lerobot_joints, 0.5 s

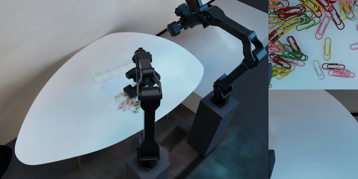R joints 0 71 73 -43 -1 0, 357 -249 263, 75 1 -66, 0 -100 -1, 86. L joints -37 104 76 -60 1 -34, 266 44 59, 1 -5 -100, -5 -100 5, 86. Camera -321 611 1077, 48 -42 -77, -66 -75 0
{"right_j1.pos": -0.1, "right_j2.pos": 70.9, "right_j3.pos": 73.0, "right_j4.pos": -43.4, "right_j5.pos": -0.6, "right_j6.pos": 0.3, "right_grip.pos": 100, "left_j1.pos": -36.9, "left_j2.pos": 104.0, "left_j3.pos": 76.0, "left_j4.pos": -59.7, "left_j5.pos": 1.4, "left_j6.pos": -34.2, "left_grip.pos": 100}

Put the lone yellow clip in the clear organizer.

{"right_j1.pos": -0.1, "right_j2.pos": 70.9, "right_j3.pos": 73.0, "right_j4.pos": -43.4, "right_j5.pos": -0.6, "right_j6.pos": 0.3, "right_grip.pos": 100, "left_j1.pos": -40.2, "left_j2.pos": 107.4, "left_j3.pos": 76.5, "left_j4.pos": -59.7, "left_j5.pos": -0.5, "left_j6.pos": -37.7, "left_grip.pos": 100}
